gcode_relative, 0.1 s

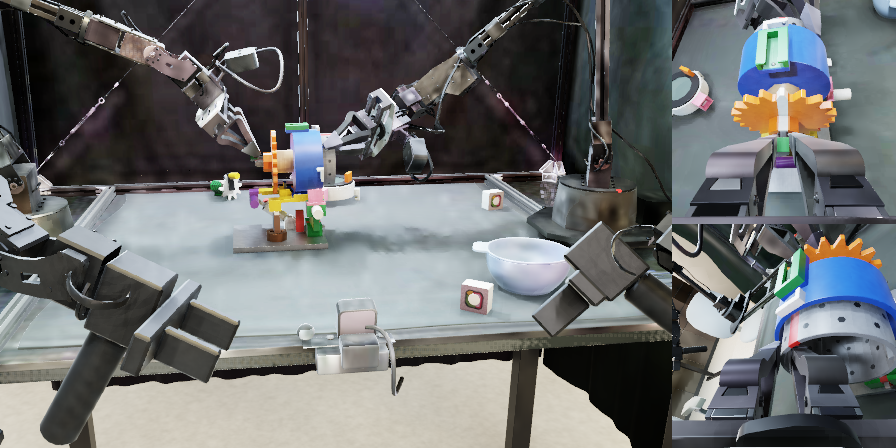R 39 -16 171, -46 83 -32, 68 10 -72, 4. L 62 112 162, 13 -69 -71, -99 -2 -16, 7. Camera -1022 106 369, 95 -11 -30, -12 -99 0

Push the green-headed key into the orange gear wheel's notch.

T1 G91 G1 X0.3 Y-0.3 Z0.0 A0.0 B0.0 C0.0 S0.0
T2 G91 G1 X0.0 Y0.0 Z0.3 A0.0 B0.0 C0.0 S16.6
